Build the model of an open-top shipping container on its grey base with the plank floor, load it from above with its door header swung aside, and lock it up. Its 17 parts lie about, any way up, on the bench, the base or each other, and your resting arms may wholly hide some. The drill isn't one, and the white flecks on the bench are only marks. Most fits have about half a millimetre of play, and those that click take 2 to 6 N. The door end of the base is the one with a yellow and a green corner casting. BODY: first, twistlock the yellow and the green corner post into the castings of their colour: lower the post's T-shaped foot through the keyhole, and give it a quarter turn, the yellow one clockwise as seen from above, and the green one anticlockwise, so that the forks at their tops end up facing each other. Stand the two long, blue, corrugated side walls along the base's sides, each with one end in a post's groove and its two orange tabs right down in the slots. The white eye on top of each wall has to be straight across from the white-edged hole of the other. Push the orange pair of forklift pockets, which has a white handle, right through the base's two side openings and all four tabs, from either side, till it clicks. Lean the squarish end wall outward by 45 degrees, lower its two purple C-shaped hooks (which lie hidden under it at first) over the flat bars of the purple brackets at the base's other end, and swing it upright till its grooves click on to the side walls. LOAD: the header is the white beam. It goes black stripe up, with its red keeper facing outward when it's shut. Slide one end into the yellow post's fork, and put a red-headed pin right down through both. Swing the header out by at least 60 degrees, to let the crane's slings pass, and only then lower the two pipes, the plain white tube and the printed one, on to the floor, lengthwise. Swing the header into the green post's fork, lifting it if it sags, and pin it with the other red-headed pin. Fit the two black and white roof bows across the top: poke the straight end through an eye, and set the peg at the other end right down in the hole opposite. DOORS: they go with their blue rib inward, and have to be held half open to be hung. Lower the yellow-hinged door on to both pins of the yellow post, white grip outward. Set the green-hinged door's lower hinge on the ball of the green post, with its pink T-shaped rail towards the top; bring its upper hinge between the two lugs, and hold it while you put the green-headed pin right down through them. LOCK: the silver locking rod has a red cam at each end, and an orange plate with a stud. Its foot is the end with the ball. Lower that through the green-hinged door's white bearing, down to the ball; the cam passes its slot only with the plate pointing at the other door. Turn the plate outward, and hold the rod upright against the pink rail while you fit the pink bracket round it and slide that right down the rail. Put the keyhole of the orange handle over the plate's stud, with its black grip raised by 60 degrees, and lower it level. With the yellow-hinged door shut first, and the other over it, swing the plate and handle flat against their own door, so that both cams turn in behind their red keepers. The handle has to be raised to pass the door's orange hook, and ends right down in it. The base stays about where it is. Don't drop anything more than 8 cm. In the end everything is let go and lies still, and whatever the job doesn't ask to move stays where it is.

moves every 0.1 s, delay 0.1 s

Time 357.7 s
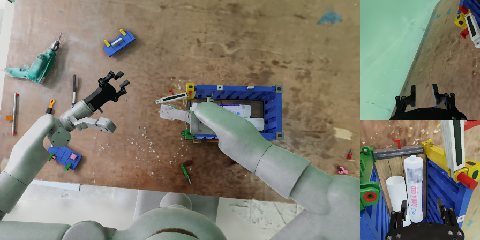C583 R527739288509596528501472596055e579643224 L461728309575514565526584452031e375692202

R503473501498502506500 L512495495513509510500
R503486502495504513500 L511495494513509510500
R505493501493504517500 L510495494513509511500
R505495500493504517500 L510495495513509511500
R506493500494504517500 L510495495513509510500
